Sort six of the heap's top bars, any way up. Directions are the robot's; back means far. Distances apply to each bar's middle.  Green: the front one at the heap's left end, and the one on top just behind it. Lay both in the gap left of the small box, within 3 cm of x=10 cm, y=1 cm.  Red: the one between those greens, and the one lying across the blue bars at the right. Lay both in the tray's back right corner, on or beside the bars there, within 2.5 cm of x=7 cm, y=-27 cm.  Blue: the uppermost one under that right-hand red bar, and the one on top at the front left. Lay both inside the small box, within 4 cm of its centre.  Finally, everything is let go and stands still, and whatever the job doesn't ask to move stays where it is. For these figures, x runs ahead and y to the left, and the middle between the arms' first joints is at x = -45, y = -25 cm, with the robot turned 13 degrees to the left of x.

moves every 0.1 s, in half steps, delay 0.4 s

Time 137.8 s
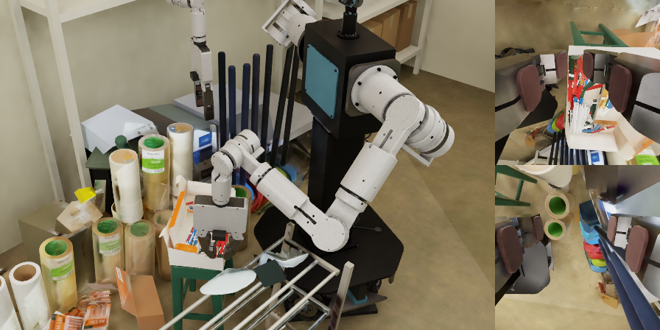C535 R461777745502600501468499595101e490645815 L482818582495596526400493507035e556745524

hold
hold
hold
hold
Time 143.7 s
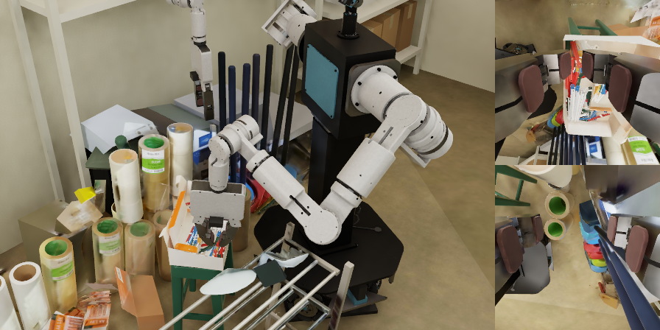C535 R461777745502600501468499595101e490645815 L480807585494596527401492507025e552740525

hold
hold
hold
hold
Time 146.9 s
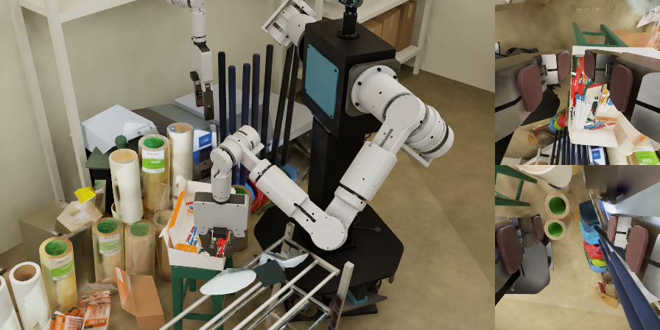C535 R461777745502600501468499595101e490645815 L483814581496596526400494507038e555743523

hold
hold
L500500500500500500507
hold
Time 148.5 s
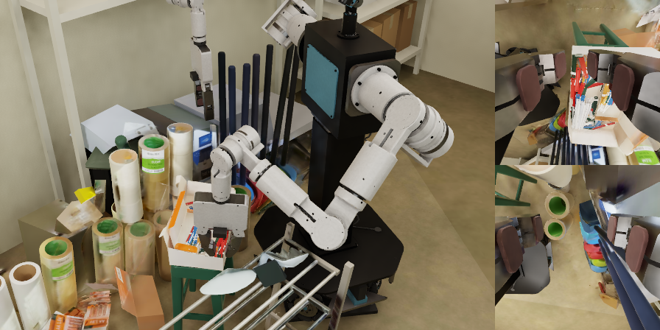C535 R461777745502600501468499595101e490645815 L483814581496596527400494507043e555743523

hold
L500500500500500500507
hold
hold
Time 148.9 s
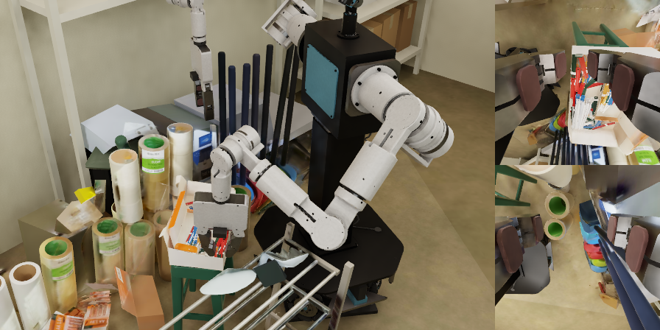C535 R461777745502600501468499595101e490645815 L483814581496596527400494507037e555743523

L500500500500500500506
hold
hold
L500500500500500500507
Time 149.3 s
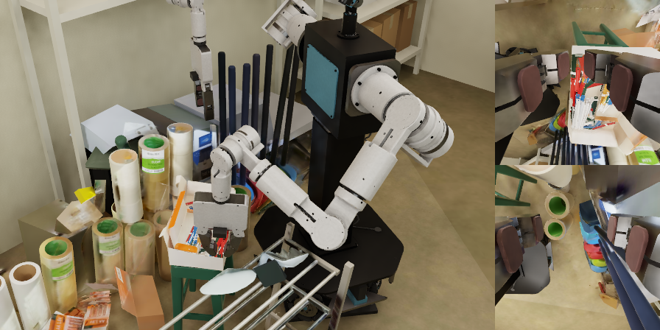C535 R461777745502600501468499595101e490645815 L483814581496596527400494507037e555743523

hold
hold
L500500500500500500507
hold
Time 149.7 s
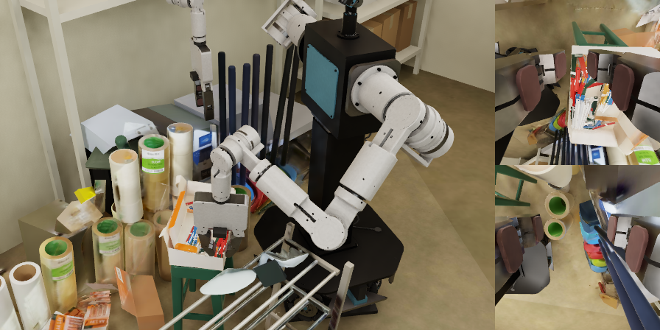C535 R461777745502600501468499595101e490645815 L483814581496596527400494507042e555743523

hold
L500500500500500500507
hold
hold
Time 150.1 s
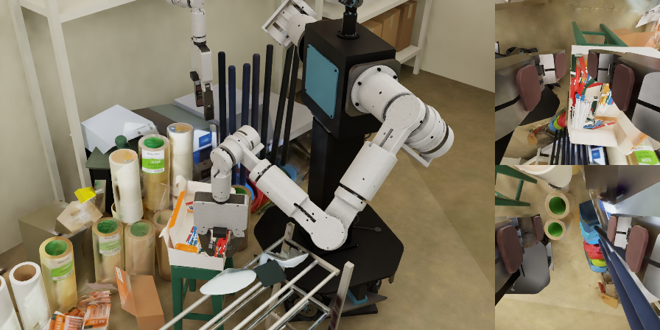C535 R461777745502600501468499595101e490645815 L483814581496596527400494507038e555743523

L500500500500500500506
hold
hold
L500500500500500500507
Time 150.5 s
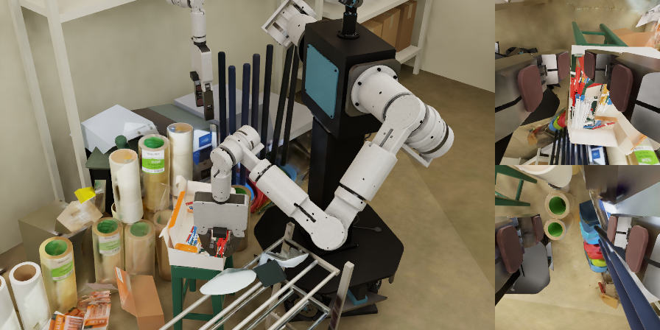C535 R461777745502600501468499595101e490645815 L483814581496596527400494507038e555743523

hold
hold
L502500501500500500506
L499502502
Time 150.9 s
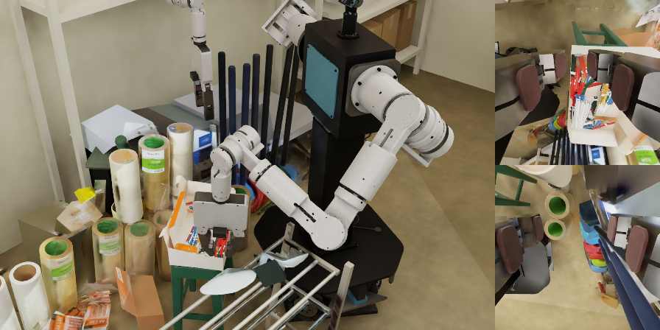C535 R461777745502600501468499595101e490645815 L483814581496596527400494507042e555743523

L499504504
L499502504
L499502504
L497504503
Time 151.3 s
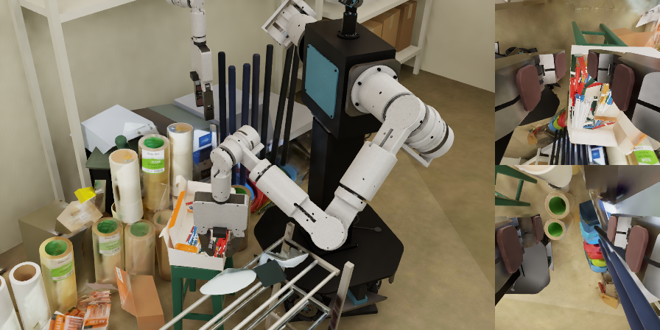C535 R461777745502600501468499595101e490645815 L483814581496596527400494507037e555743523

L497504503
L499502504
L499502504
L497502503
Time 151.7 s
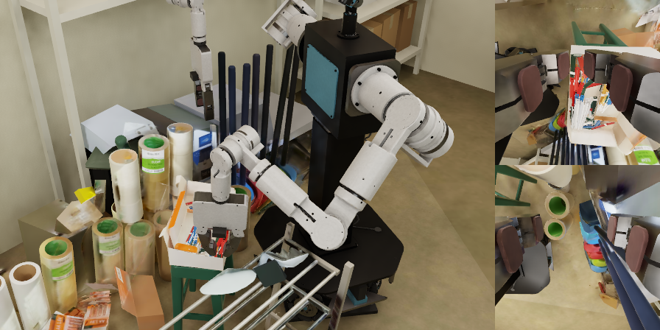C535 R461777745502600501468499595101e490645815 L482814581496596527400494507037e555743523

L497504503
L499502504
L501502503
L500504500
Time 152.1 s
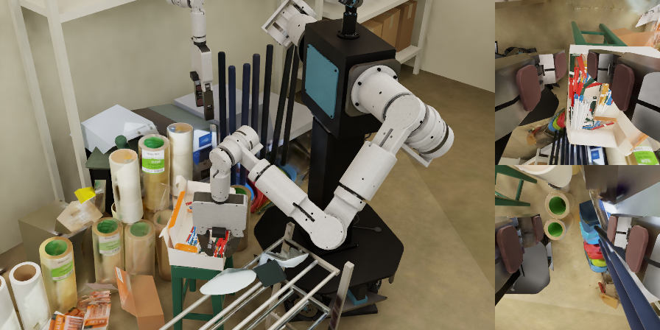C535 R461777745502600501468499595101e490645815 L482815581496596527400494507042e555743524

L500506500
L500506500
L500504500
L500504500
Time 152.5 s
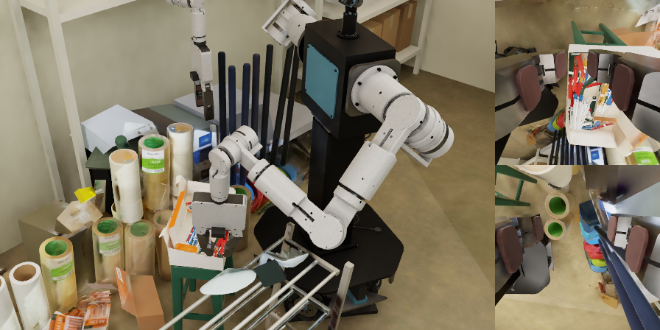C535 R461777745502600501468499595101e490645815 L481815582496596527400494507037e555743524

L500506500
hold
L502504501
L500504500
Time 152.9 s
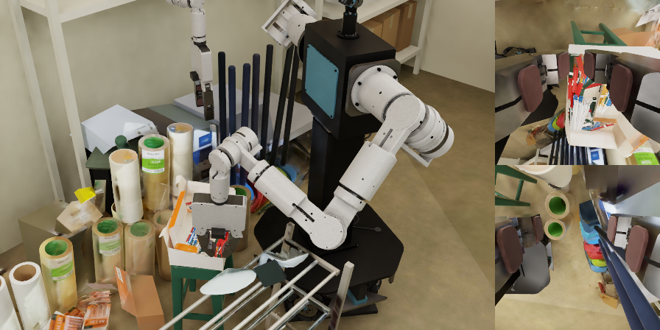C535 R461777745502600501468499595101e490645815 L481816582496596527400494507037e555744524

L500504500
L500504500
L502506501
L502506501
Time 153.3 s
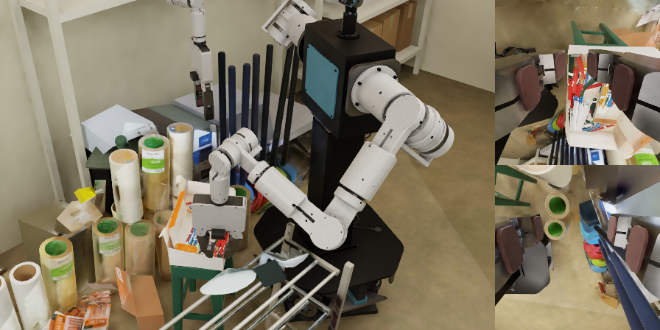C535 R461777745502600501468499595101e490645815 L481817582496596527400494507042e555744524

L500504500
L500500500
hold
L500498500
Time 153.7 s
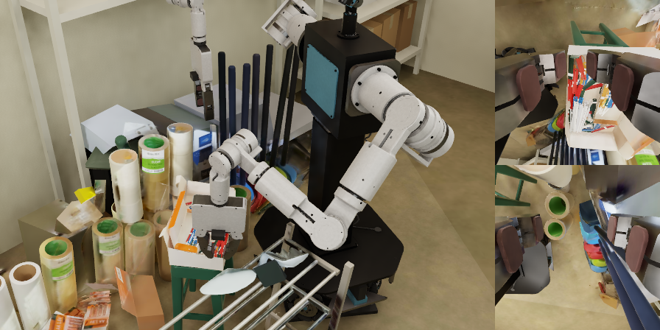C535 R461777745502600501468499595101e490645815 L481818582495596527400493507040e555744524

L500498500
hold
L502500501500500500479
L504502499500500500479
L504502499
L503502499
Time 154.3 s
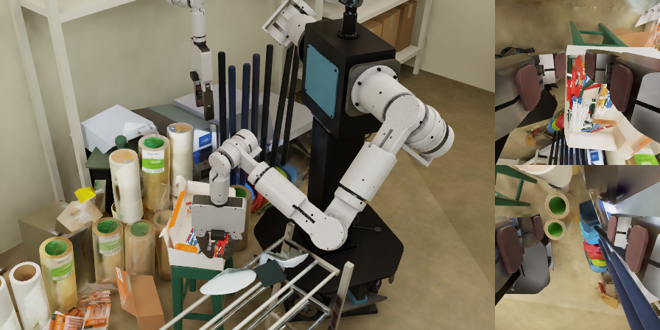C535 R461777745502600501468499595101e490645815 L481818582495596527400493507039e556745524

L503502499500500500505
hold
hold
hold
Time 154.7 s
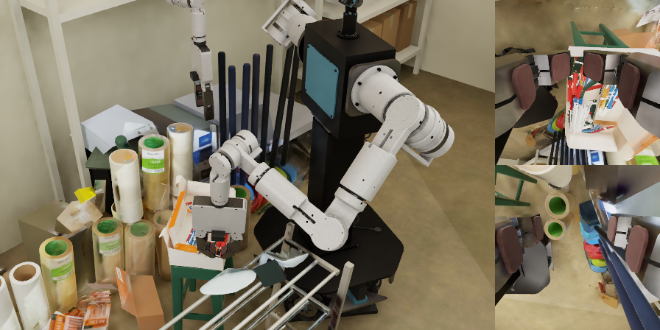C535 R461777745502600501468499595101e490645815 L481818582495596527400493507017e556745524

hold
hold
hold
hold
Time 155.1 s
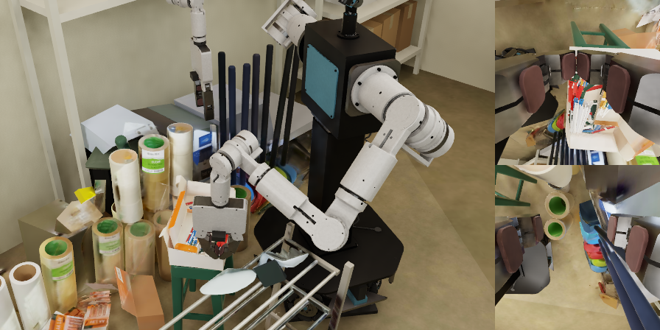C535 R461777745502600501468499595101e490645815 L482818582495596527400493507016e556745524

hold
hold
hold
hold
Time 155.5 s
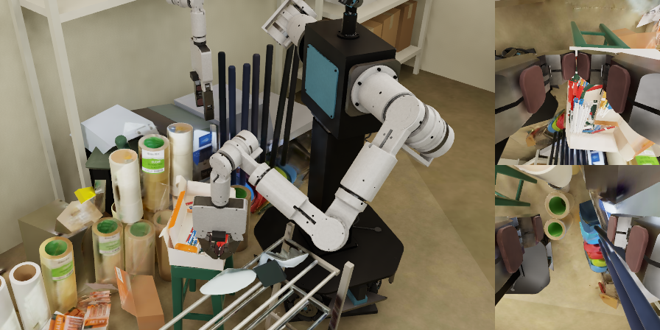C535 R461777745502600501468499595101e490645815 L482818582495596527400493507017e556745524

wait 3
L507484515499500496532
L516468531499502491532
L521478554496504482511
L526492569495504473500
L521508576499504480500
L513520575500504489507
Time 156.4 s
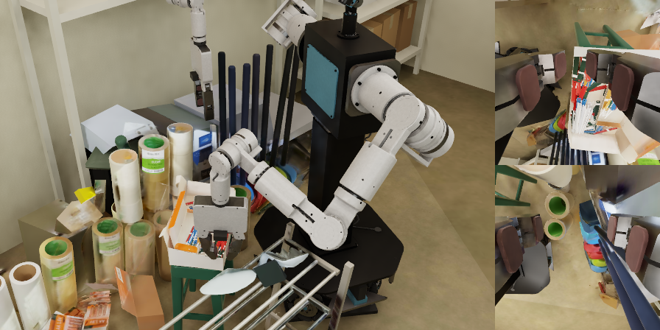C535 R461777745502600501468499595101e490645815 L484817583499597526400497506045e554744526

L512536566
L508542560
L507544539500500500505
L504540523500500500505e512532526
